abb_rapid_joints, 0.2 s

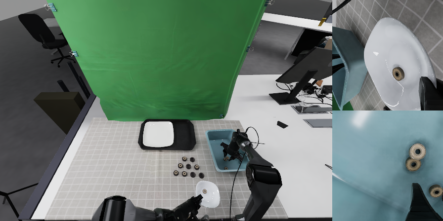R joints -10 109 -77 0 65 44, 350 -355 68, -5 0 -100, -80 -60 4, 29. L joints -88 101 -50 95 22 -26, 106 -123 82, 40 -63 -67, -38 55 -75, 3. Camera -48 33 923, 69 1 -72, 0 -100 -2
T_ROB_R: MoveAbsJ [-10.3,108.9,-77.2,0.4,65.0,43.5], vmax, fine, tool0;
T_ROB_R: g_MoveTo 28.6;
T_ROB_L: MoveAbsJ [-87.8,101.4,-50.2,95.3,21.6,-26.0], vmax, fine, tool0;
T_ROB_L: g_MoveTo 3.4;

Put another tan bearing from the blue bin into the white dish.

T_ROB_R: MoveAbsJ [-11.2,111.3,-79.4,0.9,63.3,47.5], vmax, fine, tool0;
T_ROB_R: g_MoveTo 27.9;
T_ROB_L: g_MoveTo 0.0;
